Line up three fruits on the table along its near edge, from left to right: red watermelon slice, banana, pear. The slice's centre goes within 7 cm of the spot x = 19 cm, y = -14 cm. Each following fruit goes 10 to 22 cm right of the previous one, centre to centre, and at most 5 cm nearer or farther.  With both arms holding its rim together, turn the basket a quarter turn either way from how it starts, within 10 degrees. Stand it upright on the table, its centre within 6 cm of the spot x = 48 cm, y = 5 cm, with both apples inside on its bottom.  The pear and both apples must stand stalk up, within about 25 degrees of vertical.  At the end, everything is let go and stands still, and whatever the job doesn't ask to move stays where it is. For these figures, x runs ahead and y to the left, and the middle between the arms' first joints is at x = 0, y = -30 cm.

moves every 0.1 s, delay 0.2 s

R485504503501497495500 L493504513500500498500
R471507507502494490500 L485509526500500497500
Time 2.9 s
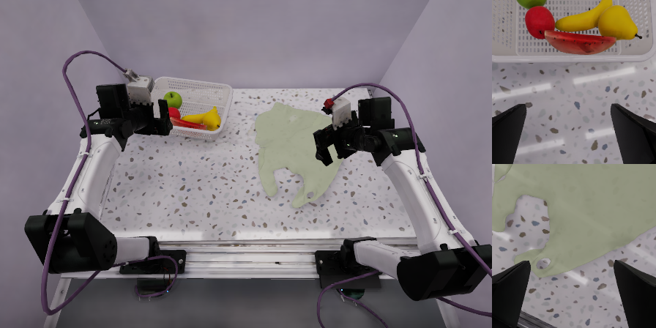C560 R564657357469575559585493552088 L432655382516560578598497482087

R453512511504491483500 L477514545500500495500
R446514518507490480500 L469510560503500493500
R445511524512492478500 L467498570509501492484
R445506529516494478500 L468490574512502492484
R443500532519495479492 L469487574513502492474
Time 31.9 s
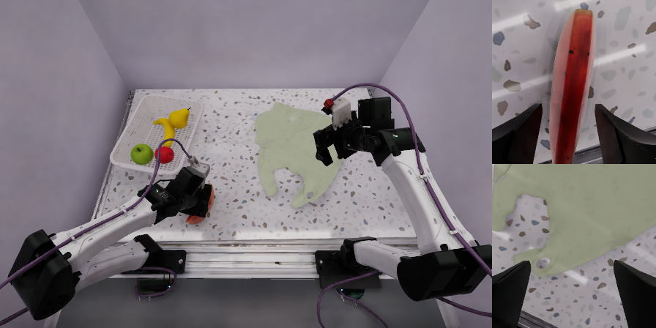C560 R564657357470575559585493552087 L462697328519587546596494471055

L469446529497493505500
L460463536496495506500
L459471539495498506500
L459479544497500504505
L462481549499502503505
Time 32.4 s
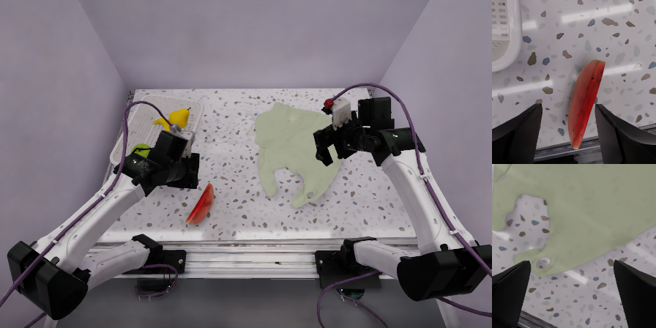C560 R564657357470575559585493552087 L454675342512585551599495485055

L464488553500503502505
L466491557501503501500
L469497561503502500500
L470501565505501499500
L474508568506500499500
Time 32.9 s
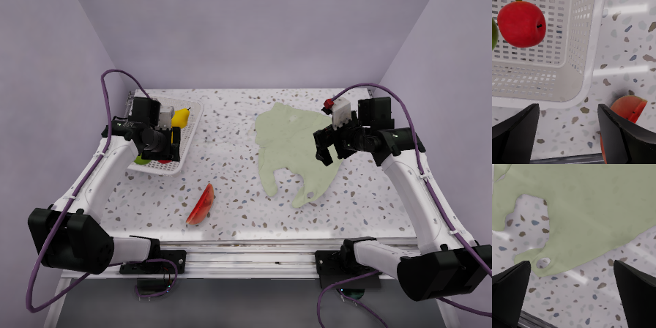C560 R564657357470575559585493552087 L438672361504588547600499493061

L477512570507500499500
L482520570508499500500
L484524568508498500500
L485527564509498500500
L485526561509497500500
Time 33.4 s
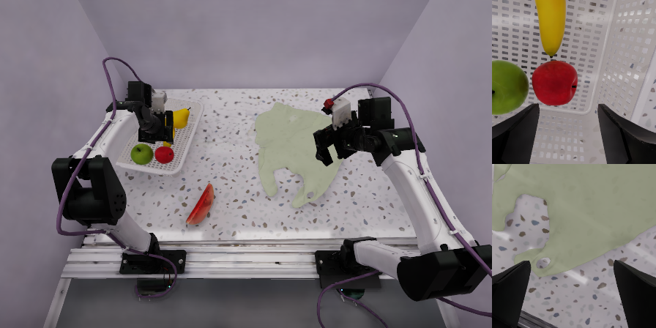C560 R564657357470575559585493552087 L428682384502588547600500498061

L486519553509497500500
L488512546509497501500
L491500533508498501500
L492492523507498501500
L493488516506498500500
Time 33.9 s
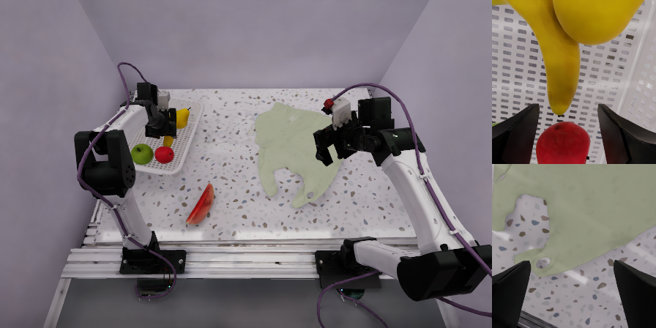C560 R564657357470575559585493552087 L426697400500587549600500500061

L494487513506498500500
L494489511505498500500
L494489510504498500500
L494490509504498500500
L494490509504498500500
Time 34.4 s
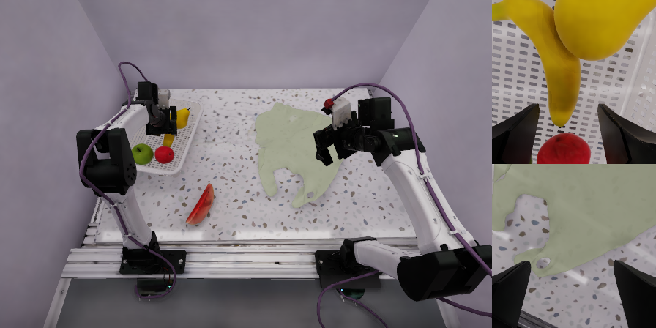C560 R564657357470575559585493552087 L425697402500586551600500500061

L494490509504498500500
L494490509504498500500
L494490509504498500500
L494491508503498500500
L496492507503499500500
L498495504
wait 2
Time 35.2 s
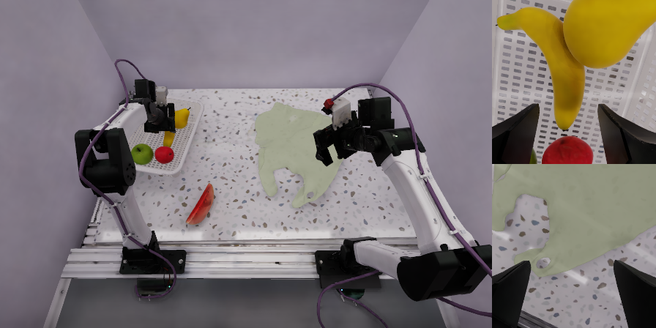C560 R564657357470575559585493552087 L424694404499584554600499502061

hold
L499509504502500500500
L499518507503500500500
L499526507504500500500
L500535503502500499500
L501538497
L501534497
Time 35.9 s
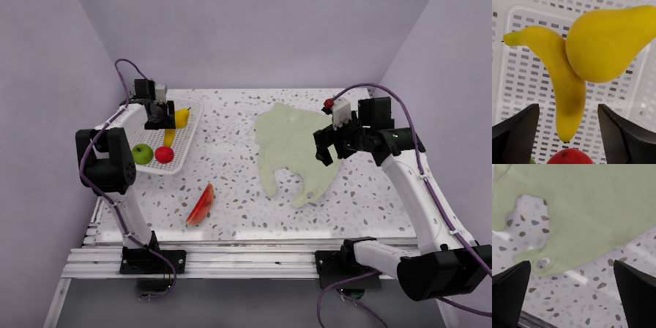C560 R564657357470575559585493552087 L424695408499581559600500502061

L502527498
L502523497
L503521494
L503519491497500499500
L503517490496500499500
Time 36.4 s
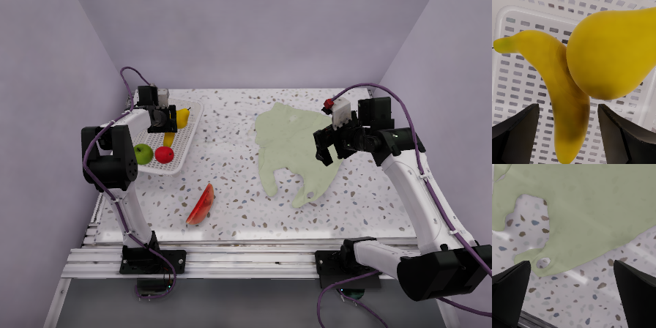C560 R564657357470575559585493552087 L423701410499580560600500502061

L503517489496500499500
L503516489496500499500
L502516489496501499500
L502516488496501499500
L503517488495501499500
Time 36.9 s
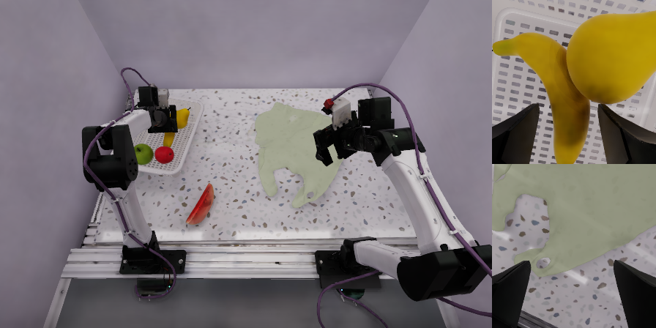C560 R564657357470575559585493552087 L423702411499579561600499503061

L503517488495501499500
L503516488495501499500
L503516488495501499500
L503516488495501499500
L503516488495501499500
L503516488495501499460
L502515489496501499460
L502512491496501499460
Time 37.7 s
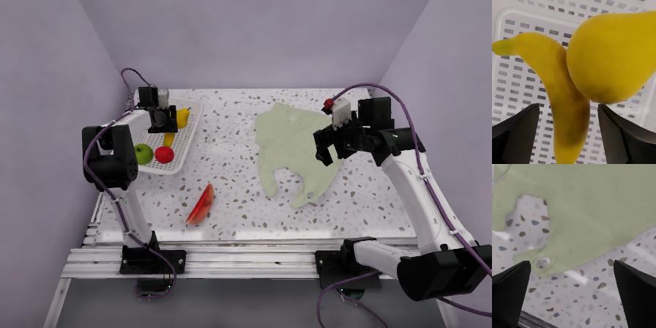C560 R564657357470575559585493552087 L423702411499579561600499503056

L502510492497501499464
L502510492496501499464
L502510492496501499464
L497497493498503501490
L492484493500505503490
